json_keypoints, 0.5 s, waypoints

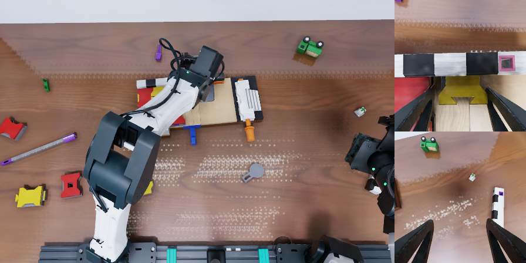R 247 -338 205, 67 -24 -70, -34 -94 1, 63. L 468 59 52, 47 6 -88, 8 -100 -3, 62. Camera 54 30 794, 35 2 -93, 0 -100 -2
{"right": {"points": [166.3, -308.4, 289.4, 260.7, -298.6, 205.1, 233.0, -376.4, 205.6]}, "left": {"points": [411.1, 51.7, 157.4, 471.4, 18.3, 51.0, 464.6, 100.2, 53.1]}}

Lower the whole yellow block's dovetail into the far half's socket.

{"right": {"points": [166.0, -309.5, 289.3, 259.8, -298.7, 204.6, 233.0, -376.3, 204.9]}, "left": {"points": [419.4, 97.0, 226.1, 487.7, 58.3, 121.6, 467.9, 160.3, 122.5]}}
